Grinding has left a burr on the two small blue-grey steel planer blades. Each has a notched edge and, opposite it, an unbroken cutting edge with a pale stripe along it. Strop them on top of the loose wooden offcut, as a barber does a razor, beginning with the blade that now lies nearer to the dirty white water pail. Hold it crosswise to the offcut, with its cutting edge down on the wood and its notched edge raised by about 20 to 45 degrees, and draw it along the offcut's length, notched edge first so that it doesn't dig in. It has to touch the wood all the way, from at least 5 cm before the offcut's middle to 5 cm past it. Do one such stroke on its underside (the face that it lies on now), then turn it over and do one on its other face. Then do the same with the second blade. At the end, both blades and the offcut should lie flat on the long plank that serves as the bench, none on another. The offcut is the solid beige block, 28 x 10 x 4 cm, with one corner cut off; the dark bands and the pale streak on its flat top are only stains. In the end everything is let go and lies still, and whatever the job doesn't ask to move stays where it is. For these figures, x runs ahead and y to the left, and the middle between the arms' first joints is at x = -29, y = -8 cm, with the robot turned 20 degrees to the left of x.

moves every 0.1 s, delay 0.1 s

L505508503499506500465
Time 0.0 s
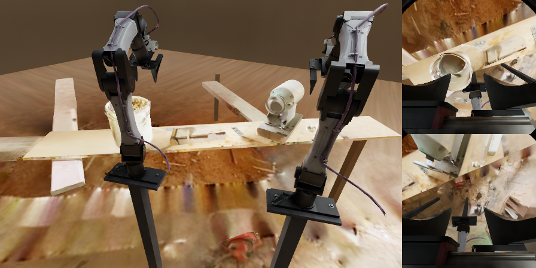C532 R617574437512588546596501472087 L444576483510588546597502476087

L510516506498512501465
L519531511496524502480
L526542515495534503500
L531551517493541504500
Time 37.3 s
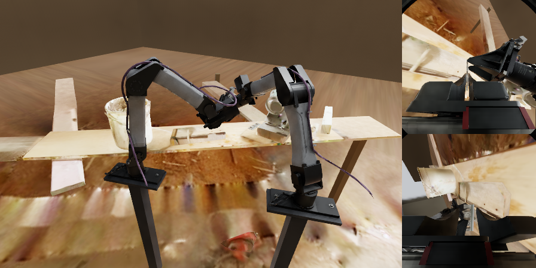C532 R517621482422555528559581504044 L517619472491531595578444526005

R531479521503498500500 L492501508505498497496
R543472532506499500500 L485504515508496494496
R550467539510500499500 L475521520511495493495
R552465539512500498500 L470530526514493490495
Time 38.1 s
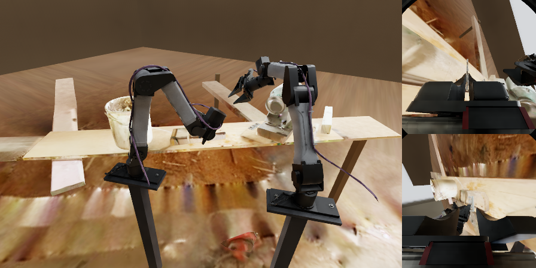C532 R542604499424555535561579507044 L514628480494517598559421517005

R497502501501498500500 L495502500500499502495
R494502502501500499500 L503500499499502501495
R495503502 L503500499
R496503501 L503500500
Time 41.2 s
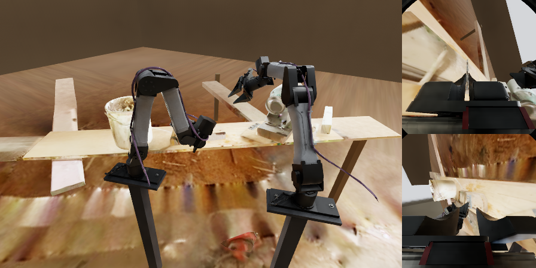C532 R542605500425555536562578508044 L502634478491515598554418518005

L436511487500491505495
L436511486500491504495
L439512487499491506495
L444511488499492506496
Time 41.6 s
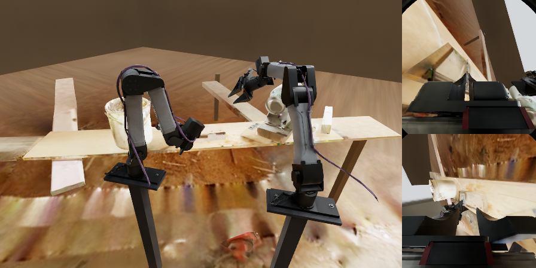C532 R542605500425555536562578508044 L486634474484515597552418522005

L452509489499493505495
L458507491499494506495
L472491495497496509495
L485476498495498513495
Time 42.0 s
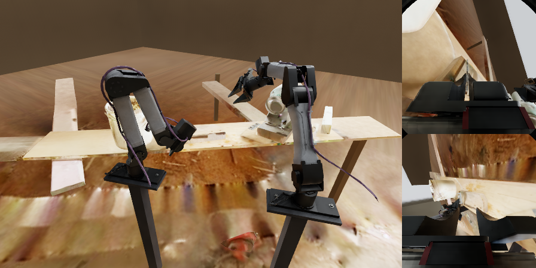C532 R542605500425555536562578508044 L474634472478516596553419525005

L495469502494500516496
L505467505495502517495
L505483504491504529496
L503495503489505540496
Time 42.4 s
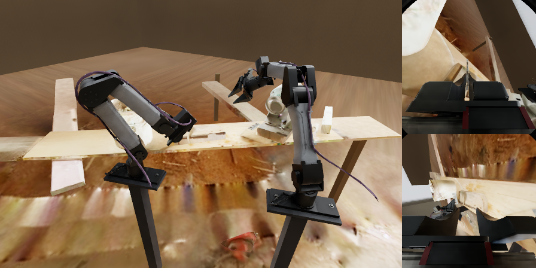C532 R542605500425555536562578508044 L473625472476518595567432530005

L504500503488506546496
L503502502487507550496
L503500502487507551496
L503499502487507552496
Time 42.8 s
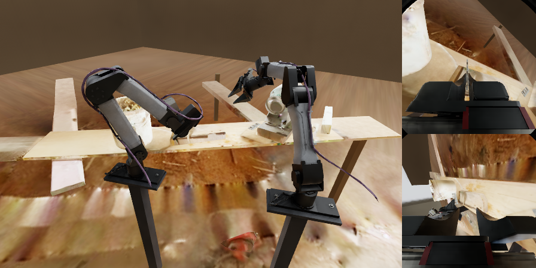C532 R542605500425555536562578508044 L476623473475519595590467530005

L503499501487508552496
L503498501487508552496
L502497501488507552495
L503497502488507552496
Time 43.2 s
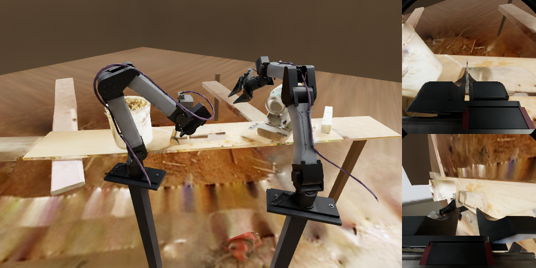C532 R542605500425555536562578508044 L479623474475520595596517522005

L504501502489507550496
L504506502490506549495
L501512500493504541495
L500514499496503533495
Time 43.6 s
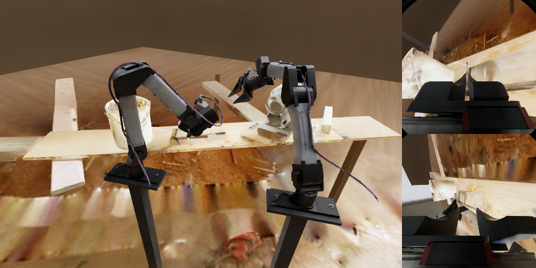C532 R542605500425555536562578508044 L481625474473519594579560510005

L499508499499501521495
L498502499501500513495
L498500499500500508495
L498503498499501507495
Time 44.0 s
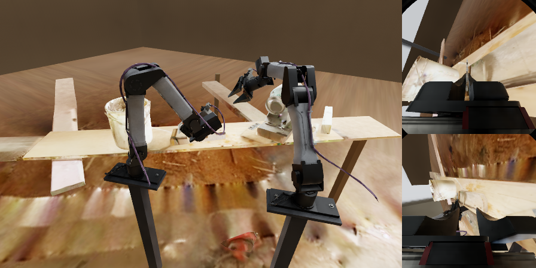C532 R542605500425555536562578508044 L481629474472518594567574505005

L498503499499501506495
L498503498499501505495
L498503498499501505495
L498503499500500504495
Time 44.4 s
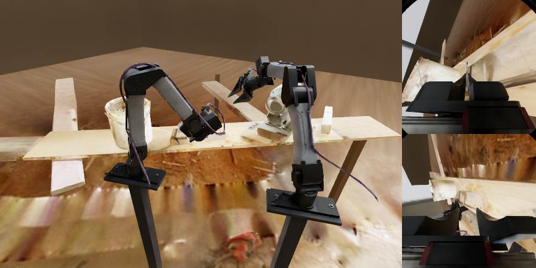C532 R542605500425555536562578508044 L481629474472518594565576504005

L498503499500500504495
L498503499500500504495
L498503499500500504495
L498503499500500504495
L498503499500500504495
L498503499500500503495
L499501499
hold
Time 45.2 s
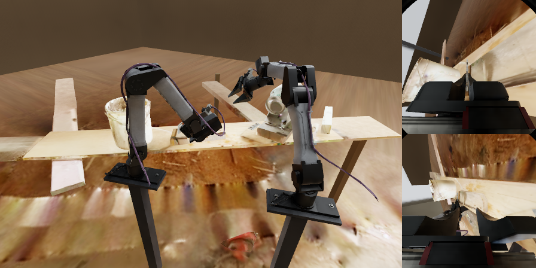C532 R542605500425555536562578508044 L481629474472519594564577504005

hold
L495510498501500502495
L491520498502499504495
L490527498502499505495
L489529498502498507495
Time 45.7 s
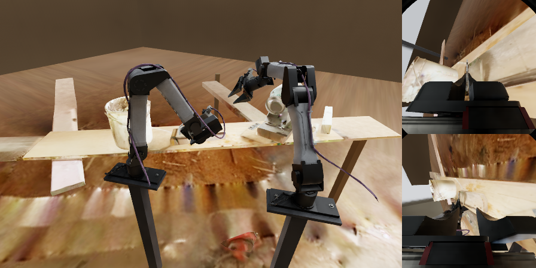C532 R542605500425555536562578508044 L482633474472518594565576505005

L504517501502498503495
L518516504500499498495
L535516508498501493496
L548515511498501488496
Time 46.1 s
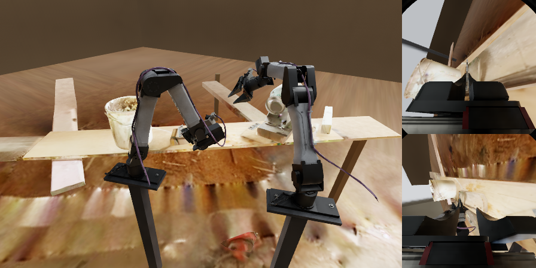C532 R542605500425555536562578508044 L483634475468508595554583511005

L554516511496502488496
L554518511496502487495
L553517511497501488495
L553518510497501489495
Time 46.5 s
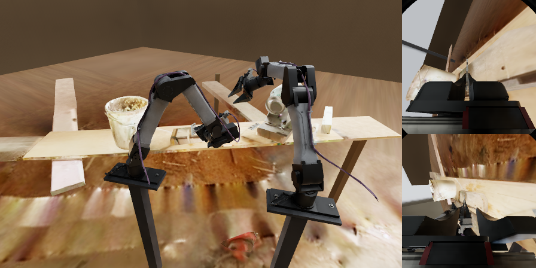C532 R542605500425555536562578508044 L500634479470509595555583510005

L552519509497501489495
L551519509497500489495
L541514507497500487495
L532508504497500484495
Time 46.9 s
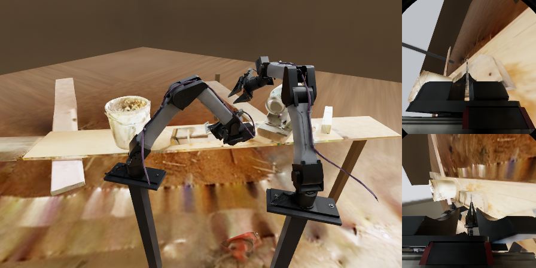C532 R542605500425555536562578508044 L516634483470509595556582509005

L522490501497502479495
L517472498496504478495
L526472493494513482495
L537477490493522487495
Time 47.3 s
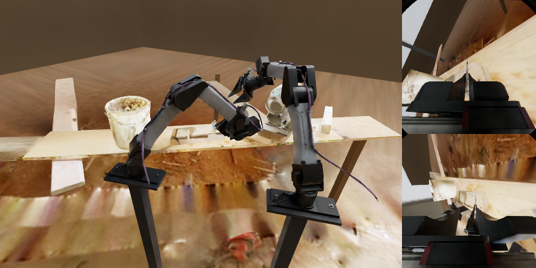C532 R542605500425555536562578508044 L525631484475516596573567508005

L548488484491534499495
L554502482490542510495
L552524483490543515495
L550538485491541515495
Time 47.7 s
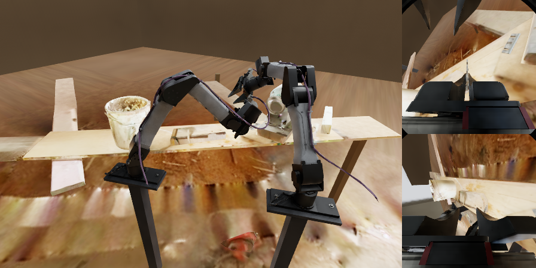C532 R542605500425555536562578508044 L543627480508522597584551482005

L533546489493530512495
L518555491495520511495
L505549493496512509495
L501537495498507506495
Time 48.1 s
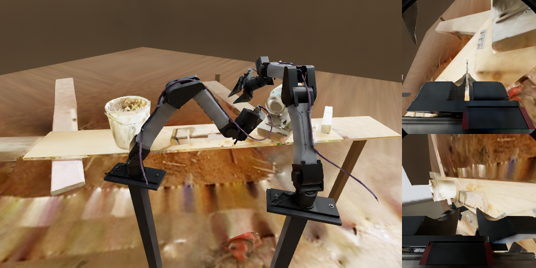C532 R542605500425555536562578508044 L554638478531528591571556458005

L501519496498504502514
L502511497498503501508
L505507496498502500518
L508503496499501499510
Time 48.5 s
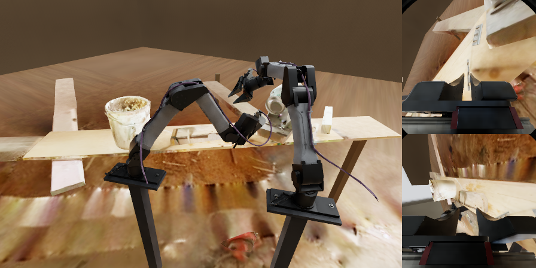C532 R542605500425555536562578508044 L554641477533529590569557457016

L513500493499500498510
L516497492499499496500
L518475491500499494500
L519455490500500492500
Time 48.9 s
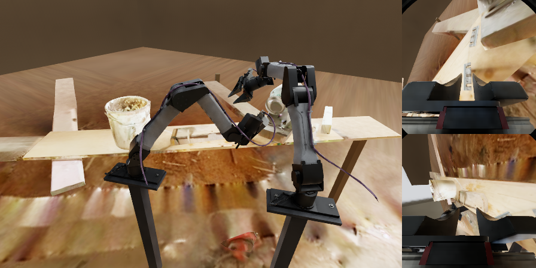C532 R542605500425555536562578508044 L557641475533529590568558456027

L516438493501500492500
L512422495501500490500
L516424498500501489500
L519437498499503489500
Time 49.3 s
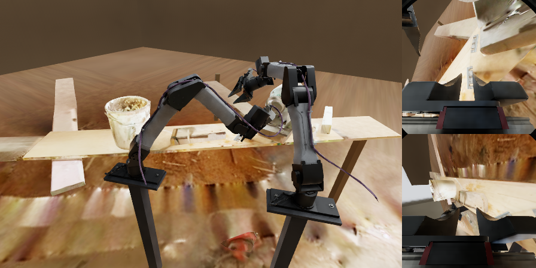C532 R542605500425555536562578508044 L561628473533530590567560455027

L515462498499503492500
L509481497498503494500
L502495496498503497500
L499502495497502499500
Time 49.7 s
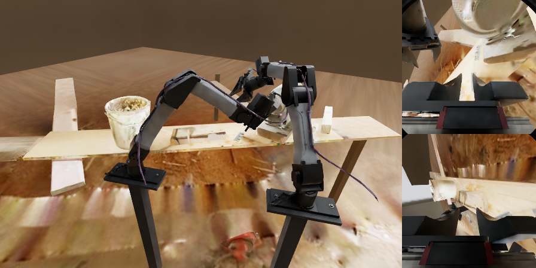C532 R542605500425555536562578508044 L564619473534529590569558455027

L499501496497502499500
L499500496498502498500
L501498496498502496500
L501498496498502497500
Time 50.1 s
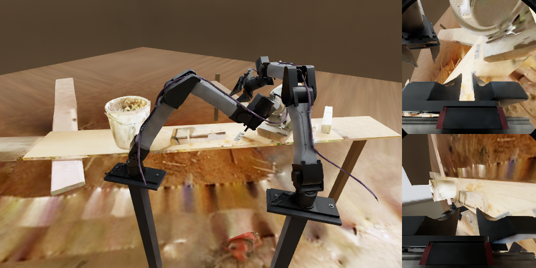C532 R542605500425555536562578508044 L563620473533530589568558455027

L501498496498502497500
L501498497498502497500
L501498497498502497500
L500498497498502497500
L501498497498502497500
L501498497498502497500
L500498497498502497500
L501498497498502497500
L501498497498502497500
L501498497498502497500
L501498497498502497500
L501498497498502497500
L500498497498502497500
L499497498499502497500
L500495499
L500494499
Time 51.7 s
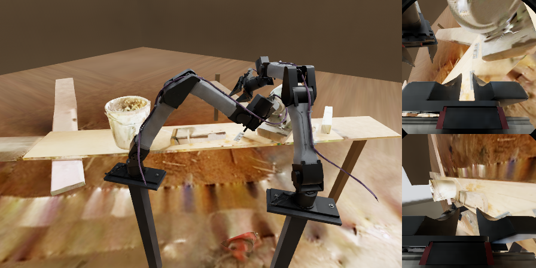C532 R542605500425555536562578508044 L563621472535531588567557453027

L500494500
L500494500
L500494500
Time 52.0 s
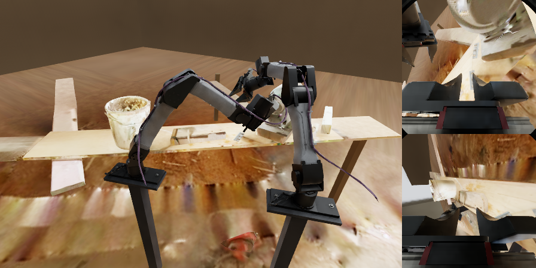C532 R542605500425555536562578508044 L563621472535531588567557453027

done
